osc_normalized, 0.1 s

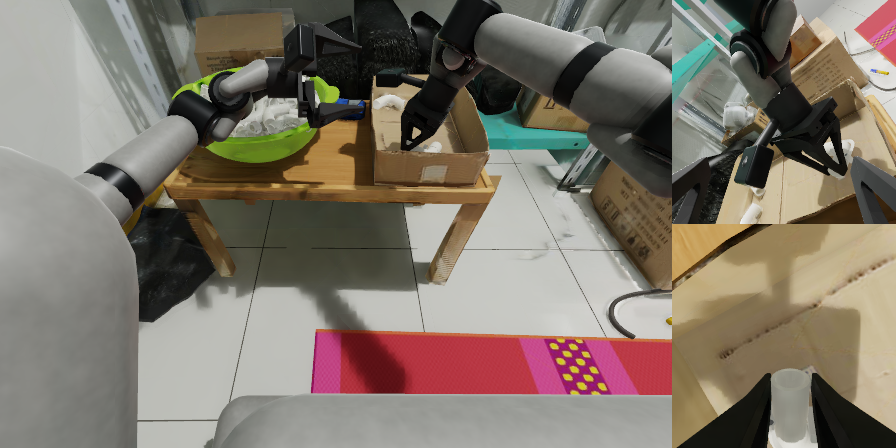R 631 -81 45, 7 30 -95, 87 -48 -9, 25. L 589 31 186, 14 -99 -7, -70 -5 -71, 89. Base. Camera 66 59 399, 70 0 -72, 0 -100 0

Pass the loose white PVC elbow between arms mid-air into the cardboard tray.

[0.006, -0.002, -0.019, -0.058, -0.010, 0.004, 0.68, 0.000, 0.000, 0.000, 0.000, 0.000, 0.000, -1.00, 0.000, 0.000, 0.000]
